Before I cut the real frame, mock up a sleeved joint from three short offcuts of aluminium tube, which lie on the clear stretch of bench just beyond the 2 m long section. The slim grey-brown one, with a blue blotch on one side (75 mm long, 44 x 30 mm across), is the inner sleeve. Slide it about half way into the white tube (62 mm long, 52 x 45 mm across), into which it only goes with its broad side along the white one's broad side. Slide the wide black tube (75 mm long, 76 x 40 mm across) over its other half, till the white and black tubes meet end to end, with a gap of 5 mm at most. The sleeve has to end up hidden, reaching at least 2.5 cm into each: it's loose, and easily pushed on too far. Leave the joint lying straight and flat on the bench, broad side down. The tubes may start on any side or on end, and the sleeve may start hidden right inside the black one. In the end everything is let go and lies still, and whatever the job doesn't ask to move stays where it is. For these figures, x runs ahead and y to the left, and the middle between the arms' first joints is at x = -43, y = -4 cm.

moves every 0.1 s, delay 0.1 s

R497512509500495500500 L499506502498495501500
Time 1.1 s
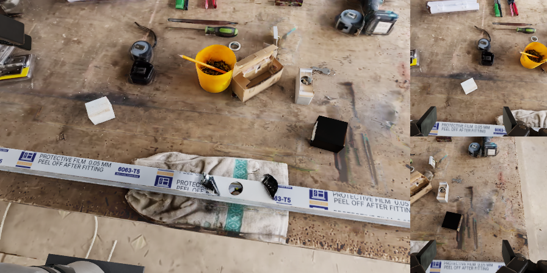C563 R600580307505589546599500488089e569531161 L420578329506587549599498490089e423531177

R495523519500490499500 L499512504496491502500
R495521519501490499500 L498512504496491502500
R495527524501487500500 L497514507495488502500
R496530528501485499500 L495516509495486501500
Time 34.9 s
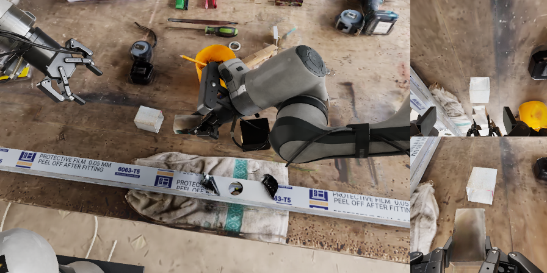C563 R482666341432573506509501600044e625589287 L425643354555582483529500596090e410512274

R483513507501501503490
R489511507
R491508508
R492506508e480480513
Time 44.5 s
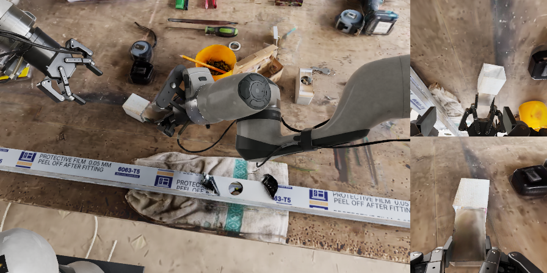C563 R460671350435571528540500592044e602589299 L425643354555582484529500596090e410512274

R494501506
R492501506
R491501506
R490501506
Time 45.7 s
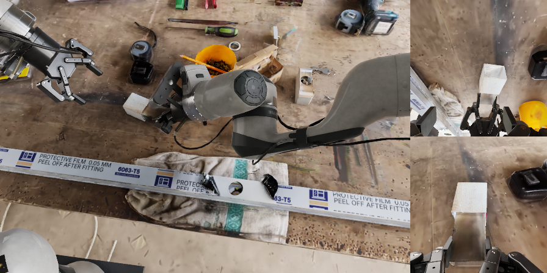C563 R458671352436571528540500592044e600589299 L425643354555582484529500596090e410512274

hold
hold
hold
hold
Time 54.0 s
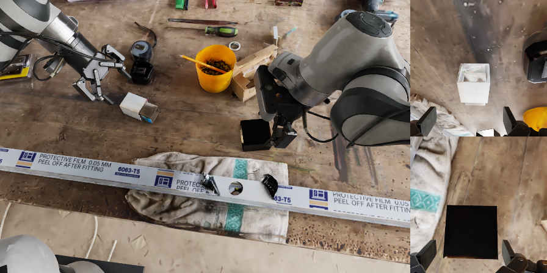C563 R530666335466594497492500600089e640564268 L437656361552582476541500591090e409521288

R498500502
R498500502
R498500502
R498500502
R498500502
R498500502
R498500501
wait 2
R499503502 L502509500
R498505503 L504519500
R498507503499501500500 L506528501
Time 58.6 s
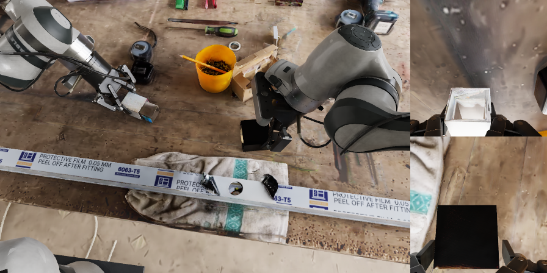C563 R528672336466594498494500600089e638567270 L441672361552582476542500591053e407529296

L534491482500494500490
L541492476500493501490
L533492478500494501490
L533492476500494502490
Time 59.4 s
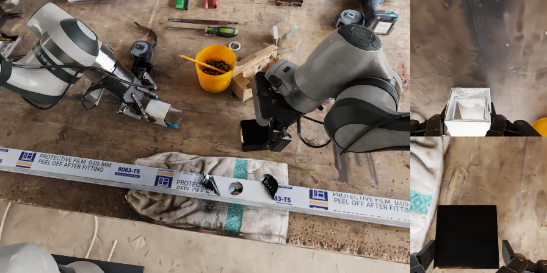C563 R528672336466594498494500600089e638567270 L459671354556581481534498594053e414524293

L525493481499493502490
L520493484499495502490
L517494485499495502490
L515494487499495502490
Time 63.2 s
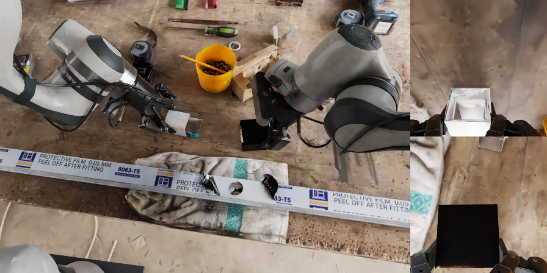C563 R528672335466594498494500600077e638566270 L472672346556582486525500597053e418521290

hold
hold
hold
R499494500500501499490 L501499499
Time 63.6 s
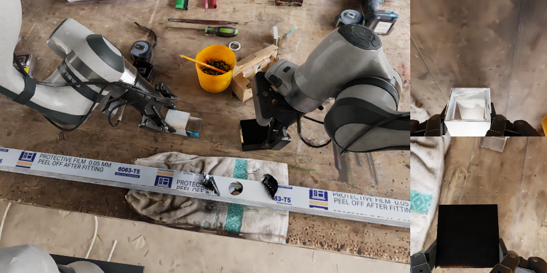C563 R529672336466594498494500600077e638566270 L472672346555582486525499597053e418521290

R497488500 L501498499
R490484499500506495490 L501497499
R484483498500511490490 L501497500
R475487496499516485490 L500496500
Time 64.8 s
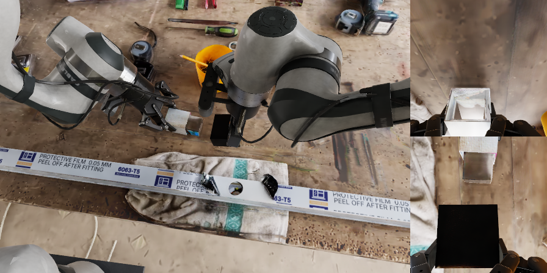C563 R510664335488599501520501598077e616553285 L472670346556582486526499597052e418521290

R494507505500506495490
R493507504500506496490
R493506505500505496490
R493506505500505497490
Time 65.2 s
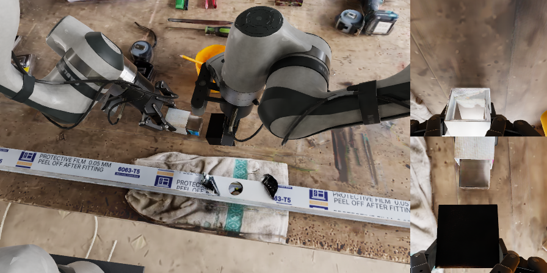C563 R507665336490600501522501598077e612553287 L473670346556582486525499597052e418521290

R493506504500504497490
R495506503500504497490
R497506502499504497490
R499506501499504497490
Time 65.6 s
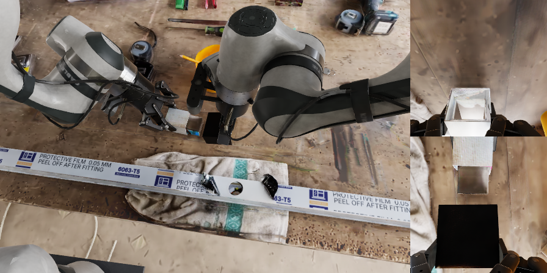C563 R505665337491600502522500598077e611553288 L473670346556582486525500597052e419521290

R500506501499504497490
R500506501500504497490
R500506501500504498490
R499505501500503498490
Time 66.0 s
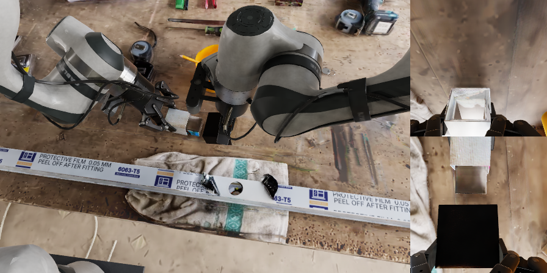C563 R505666337492600501523501597077e610553289 L473670346556582486525500597052e419521289

R499503501
R499502502
hold
hold
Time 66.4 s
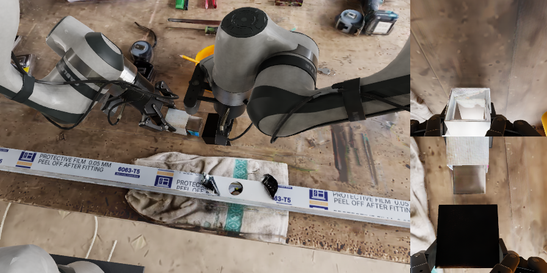C563 R505667337493600501526501597077e608553290 L472670346556582486525500597052e419520289

hold
hold
hold
R495500501 L500501500
R491500502 L500502500
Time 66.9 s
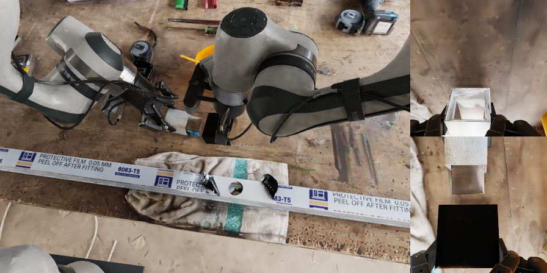C563 R505667337493600501526500597077e608554290 L472670346556582486525500597052e419520289

R486500502500501501490
R483500503 L500502500
R487501503
R491502503
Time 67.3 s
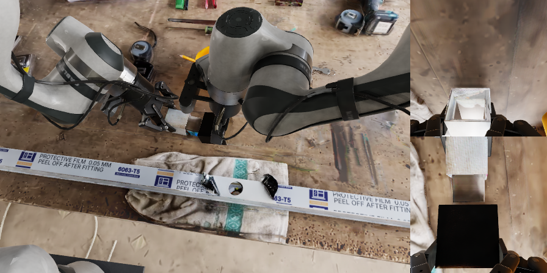C563 R502667338492600501526501597077e607555291 L472670346556582486525500597052e419520289

R496504502e499511505
R499505502e502512504
R499506501
R498506500
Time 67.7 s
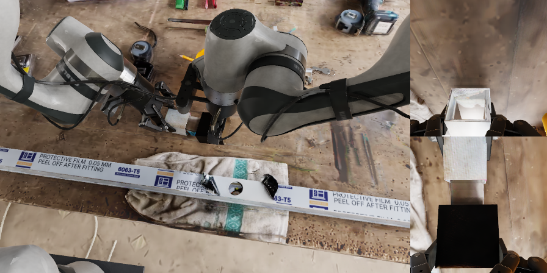C563 R501668338493600502526500596077e606557292 L472670346556582485525500597052e419520289

R498504500
R499502500
R501502499501500503490 L502502500
R502504499502500505490e517513497 L505502500
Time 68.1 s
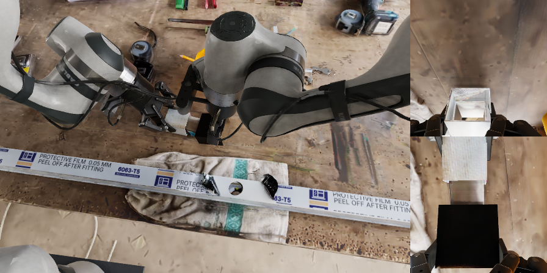C563 R500669338493600501526501596077e607559293 L472670346556582485525500597052e419520289

R502505499502500508490e524516494 L507502499
R503507497502501511490 L509501499
R503507496502501512490 L509501499
R503507496502500511490 L510501500
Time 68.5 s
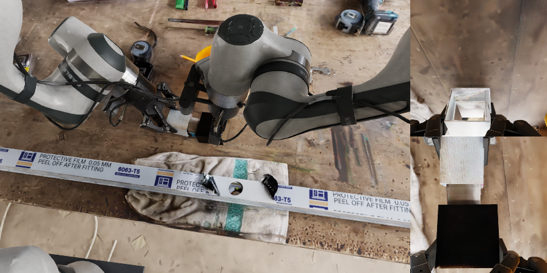C563 R500670339488599504526499596077e610561292 L474671345555582485527500596052e419520290

R503507495501500509490 L511501500
R503507495501500508490 L512501500
R502507495501500507490 L513501500
R502506495501499506490 L514501500
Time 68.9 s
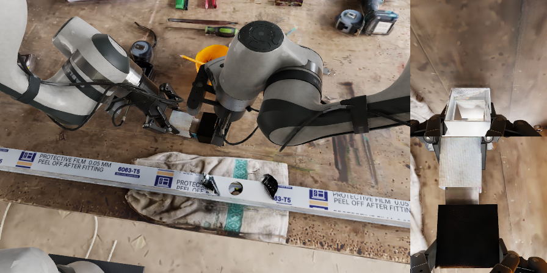C563 R501671339480598505527500596077e615565290 L475671344555582484528500596052e420521290

R502506495501499505490 L515501499
R502506495501499505490 L515501499
R502506495501499504490 L512500500
R502505495500499503490 L511500501
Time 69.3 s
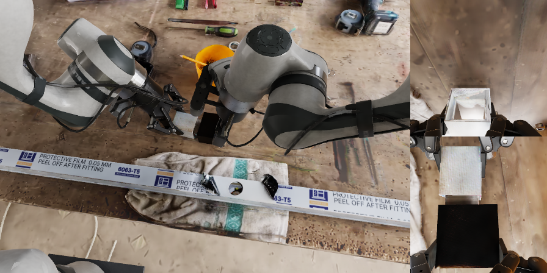C563 R501671339477597507527500596077e617566289 L478671343555582484528500596052e421521290

R502505495 L509500501
R502504495 L509501501
R502504495 L509501501
R501504496 L509501501
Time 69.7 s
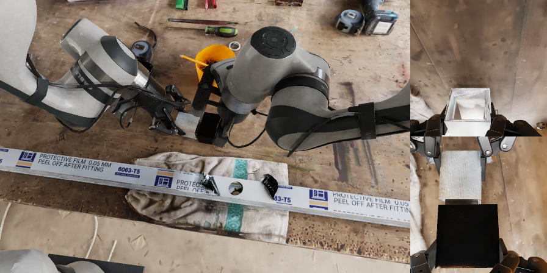C563 R501672339475597507527500596077e618566289 L479671343555582484528500596052e422521290

R501504496 L509502502
R501504496 L508502502
R501504496 L508502502
R501504496 L508502502
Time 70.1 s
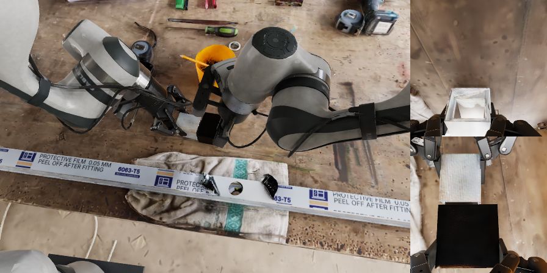C563 R501672339475597507528500596077e618566289 L480671343554582484528500596052e422521290

R501504496 L508501502
R501503496 L508501502
R501503496 L507500503
R501503496 L507500503
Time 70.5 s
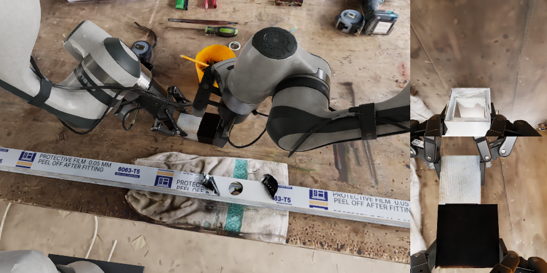C563 R501672339475597507528500596077e618566289 L480672343554582484528500596052e422521290

R501503496 L507500503
R501503496 L506500502
R501503496 L505500501
R501503496 L505500500
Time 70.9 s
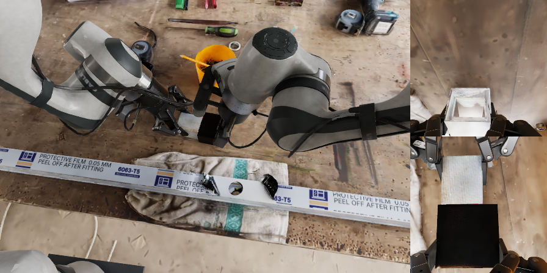C563 R501672339475597507528500596077e619566289 L481672343555582486526500597052e422521291

R500502496 L504500500
R499501496 L504500500
R499500496 L503500500
R499500496 L503500500
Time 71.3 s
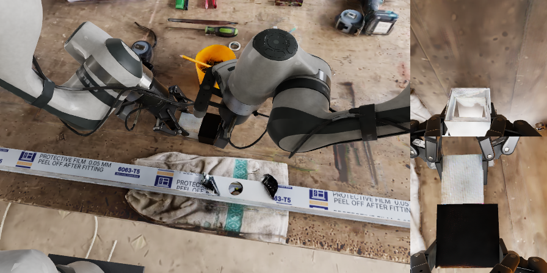C563 R502673339475597507528500596077e619566288 L481672343555582486525500597052e422521291

R499500497 L502500500
R499500497 L502500500
R499500497 L502500500
R499500497 L502500500
R499500497 L502500500
R498500497 L502500500
R498500497 L502500500
R498500497 L502500500
R498500497 L503500502
R498500497 L503500503
R498500497 L503500504
R498500497 L504500505
R498500497 L504500505
R498500497 L504500505
R498500497500499501514 L504500504499500500526
R498500497500499501512 L503500504499500500526
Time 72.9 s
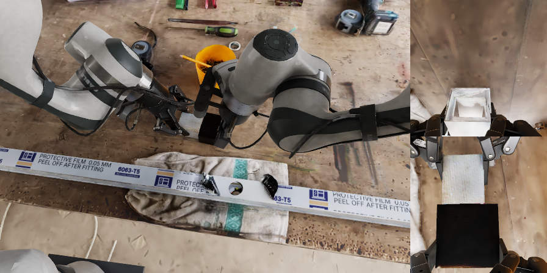C563 R502673339475597507528500596077e619566288 L481672344555582486525500597052e422522291

R498500497500499501512 L503500504499500500526
R497499498500499501507 L499500503500501500519
R497495503 L493501502500500501510
R497494505 L491500501
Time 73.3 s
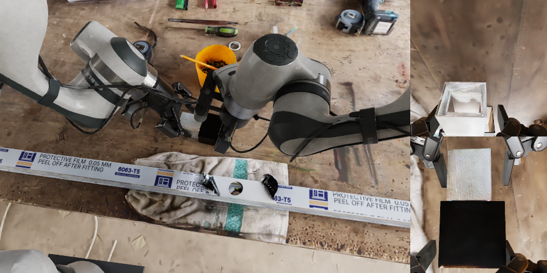C563 R502674337475597506527501596089e619567288 L485672344556581486525500597078e422522292

R498494504 L491500500
R499495504 L492500499
R500496504 L495499498
R501497503 L497498498
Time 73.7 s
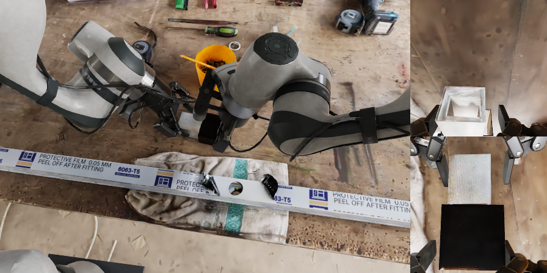C563 R501673337474596506527501596089e619567288 L483672345556582486524500597079e422523292

R502499502 L499498497
R502500501 L500497498
R502500500 L499497498
R502498499 L497488499
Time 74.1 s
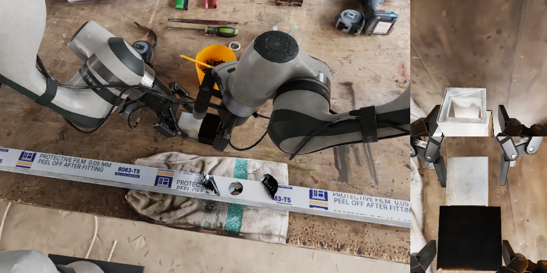C563 R501673338474596507526500596089e619567288 L483672345556582486525500597079e422522292

R502495499 L495479499
R502491499 L491467499500500500511
R503488498 L487458499500500501511
R504488497 L485459497500500501509
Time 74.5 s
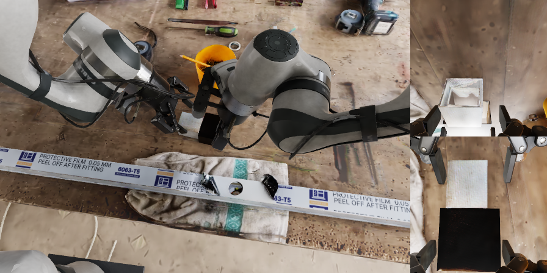C563 R500671338473596507526500596089e619566288 L482666346556581485526500597085e422519288

R507479496 L472453498
R509472494 L461449498
R518460492498500497500 L449445499
R526452490499500497500 L443444500
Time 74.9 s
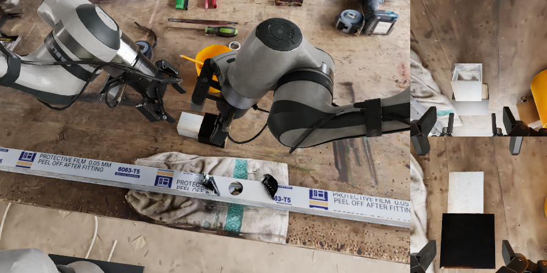C563 R499665340472596508527500596089e620564287 L476652347556581485527500596089e423512277

R539449488499500496500 L447451499
R549450486499500496500 L454458499
R551458485498500496500 L472475498
R546467484498500497500 L486488498
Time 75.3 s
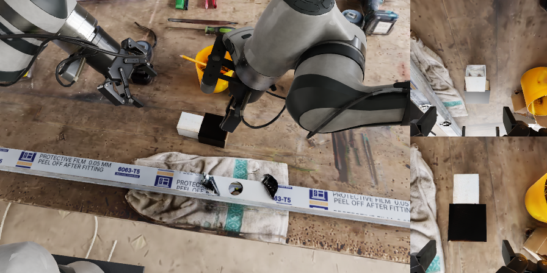C563 R507649340472596508527499596089e627557279 L460637348556582485526499596089e423507265

R538476484498500497500 L495498498
R529483485498499497500 L499503498
R519490486498499497500 L498505499
R515492488497499498500 L498505499
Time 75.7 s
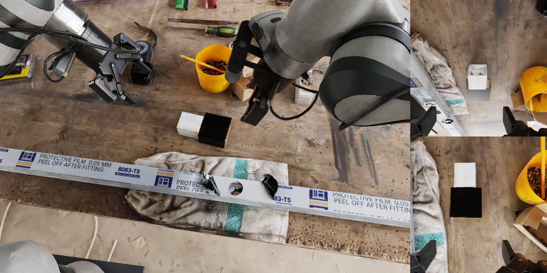C563 R518640338473596509527499596089e634554269 L458634348556582485526499596089e423506262

R514493489497500498500 L498504500
R514492490498500498500 L499503501
R514492490498500498500 L500503502
R514493490498500498500 L501502502
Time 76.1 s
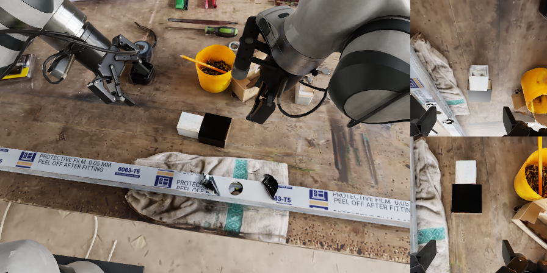C563 R520637338473596509527499596089e636553266 L458634347556582485526500597089e423506262

R513494489497500498500 L501502502
R513494490497500498500 L500502502
R512495490498500498500 L500502502
R510497491 L500501503
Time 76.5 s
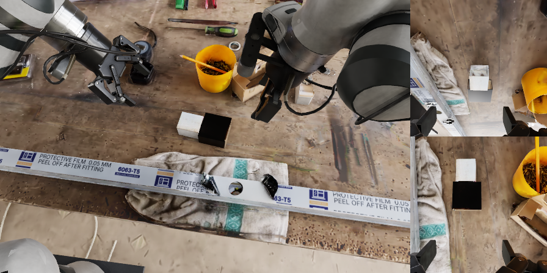C563 R523635337473596509527499596089e637552264 L458635347556582485526500597089e423506263

R508499490498500498500 L500501503
R506501490497500498500 L500500503
R505501491497500498500 L500500502
R505501491497500498500
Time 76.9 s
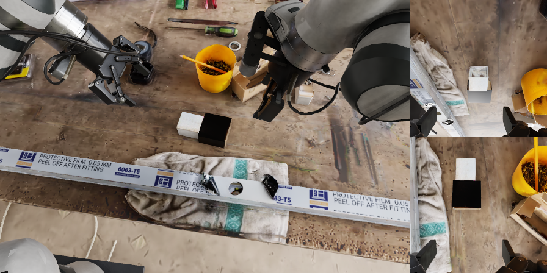C563 R524635337473596509527499596089e638552263 L458635347556582485526500597089e423506263

R505500492
R505500493
R504500496
R503500498
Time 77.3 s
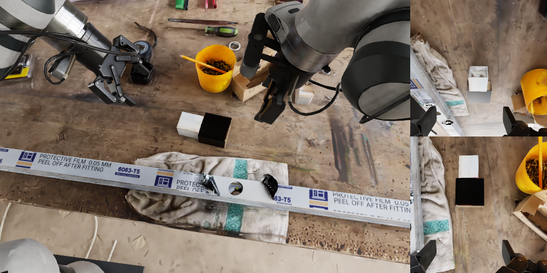C563 R524635335474596507527501596089e638552263 L458635348556582485526500597089e423506263

R502500499
hold
hold
hold
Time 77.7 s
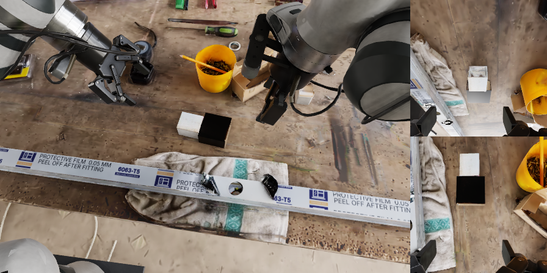C563 R525635335475597506527501596089e638552262 L458635348556582485526500597089e423507263

hold
hold
hold
hold
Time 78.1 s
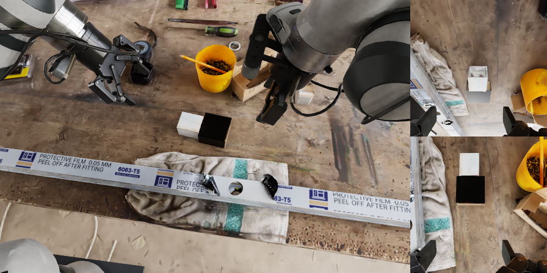C563 R525635335475597506527501596089e638551262 L458635348556582485526500597089e423507263

hold
hold
hold
hold
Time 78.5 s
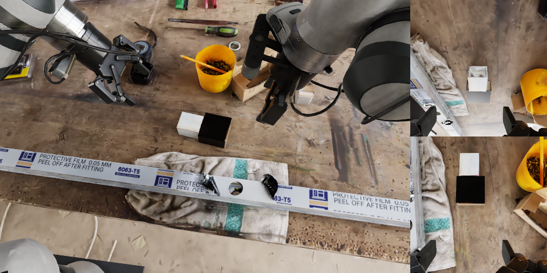C563 R525635335475597506527501596089e638551262 L458635348556582485526500597089e423507263

hold
hold
hold
hold
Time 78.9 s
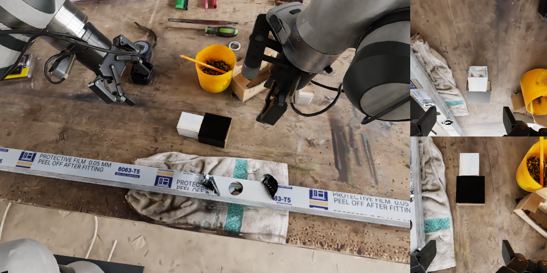C563 R525635335475597506527501596089e638551262 L458635348556582485526500597089e423507263

done
